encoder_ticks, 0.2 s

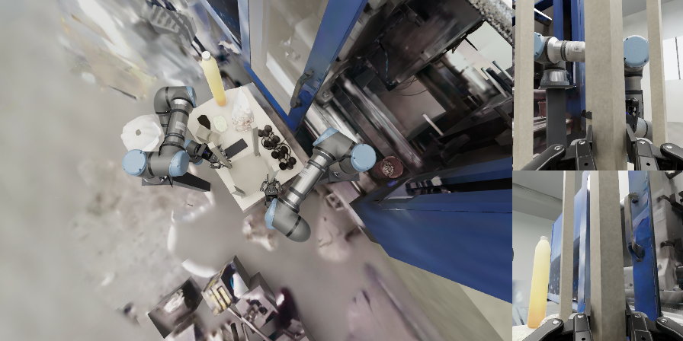R joints 53 -189 -82 67 -55 13, -29 -117 988, 94 1 33, 1 -100 1, 34. L joints -90 -198 -115 109 -31 -336, 52 138 998, -46 -86 22, -88 47 -4, 36. Camera -197 -26 2188, 17 0 -99, -2 -100 0
2650,-103,1113,2812,1427,2200,34,1026,-207,735,3284,1696,-1779,36

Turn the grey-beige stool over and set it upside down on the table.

2646,-117,1120,2815,1431,2208,0,1038,-220,746,3282,1690,-1793,0
